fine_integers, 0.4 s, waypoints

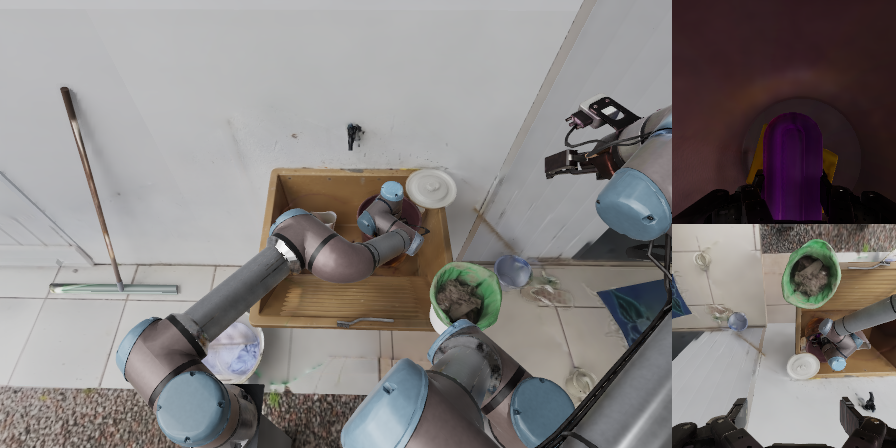R 378 -373 1293, 47 1 -88, 2 100 3, 88. L 723 -139 487, 2 -7 -100, -31 95 -7, 50. Camera -104 45 1856, 54 2 -84, 2 -100 -1
37775,-37270,129322,386,26478,296,8759,72323,-13931,48749,-4891,30971,-1103,5045

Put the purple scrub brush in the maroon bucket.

37774,-37270,129325,386,26477,295,8760,72365,-14005,44960,-4854,30959,-1079,6855
